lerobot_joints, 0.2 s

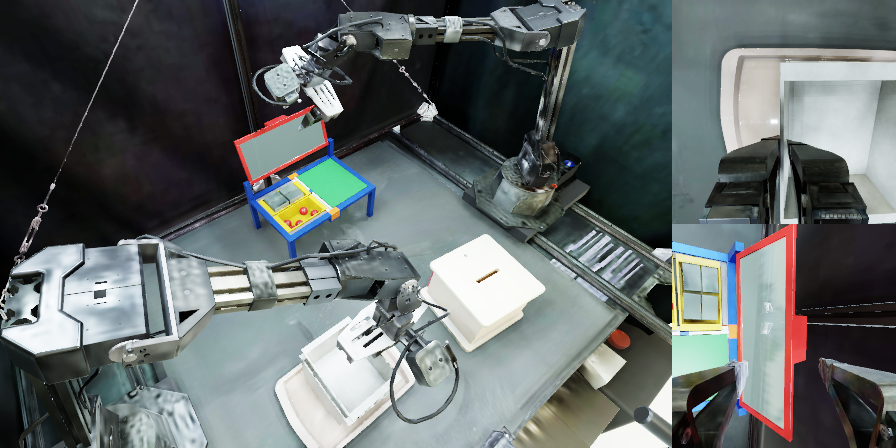R joints -35 14 -14 -15 58 -39, 347 -52 259, 48 30 -82, 85 8 52, 62. L joints -12 19 7 -3 69 76, -90 79 87, -2 11 -99, -3 99 11, 2. Camera -246 265 681, 53 -38 -76, -59 -81 0
{"right_j1.pos": -35.1, "right_j2.pos": 14.1, "right_j3.pos": -13.7, "right_j4.pos": -15.0, "right_j5.pos": 57.9, "right_j6.pos": -39.1, "right_grip.pos": 99, "left_j1.pos": -12.2, "left_j2.pos": 19.5, "left_j3.pos": 7.0, "left_j4.pos": -2.9, "left_j5.pos": 69.4, "left_j6.pos": 76.2, "left_grip.pos": 4}

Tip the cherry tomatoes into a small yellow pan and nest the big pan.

{"right_j1.pos": -35.1, "right_j2.pos": 14.1, "right_j3.pos": -13.8, "right_j4.pos": -15.0, "right_j5.pos": 58.0, "right_j6.pos": -39.1, "right_grip.pos": 99, "left_j1.pos": -12.2, "left_j2.pos": 20.5, "left_j3.pos": 8.6, "left_j4.pos": -3.3, "left_j5.pos": 70.4, "left_j6.pos": 76.4, "left_grip.pos": 0}
